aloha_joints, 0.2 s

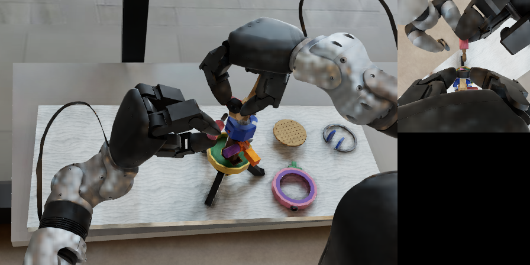R joints -97 -37 63 -2 9 38 35, 301 47 284, -24 17 -96, 59 81 -1, 18, tips -19 86 122, -17 111 114, -53 60 56. L joints -26 46 -24 15 19 -65 48, 258 81 280, 14 -99 -5, -7 -6 100, 11, tips 1 73 125, 0 91 128, 42 40 58. Camera -135 202 780, 61 -16 -78, -8 -99 14
[-0.462, 0.811, -0.414, 0.257, 0.330, -1.135, 0.844, 0.12, 0.001, 0.073, 0.125, 0.000, 0.091, 0.128, 0.042, 0.040, 0.058, -1.691, -0.640, 1.093, -0.041, 0.161, 0.657, 0.605, 0.18, -0.019, 0.086, 0.122, -0.017, 0.111, 0.114, -0.053, 0.060, 0.056]

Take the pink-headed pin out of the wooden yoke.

[-0.460, 0.814, -0.414, 0.251, 0.329, -1.133, 0.842, 0.00, 0.001, 0.073, 0.125, 0.000, 0.091, 0.128, 0.042, 0.040, 0.058, -1.691, -0.640, 1.093, -0.041, 0.161, 0.657, 0.605, 0.41, -0.019, 0.086, 0.122, -0.017, 0.112, 0.114, -0.053, 0.060, 0.056]
